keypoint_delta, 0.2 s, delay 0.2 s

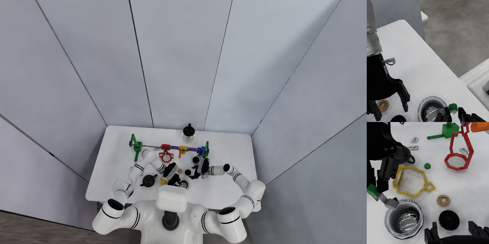R 97 1343 452, -61 76 21, 32 0 95, 58. L 0 1286 351, 53 80 -29, -58 9 -81, 13. Camera 1409, 2 84 54, 100 -3 0

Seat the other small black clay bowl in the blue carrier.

R500500500499500496502500504 L509506509507493497491498476
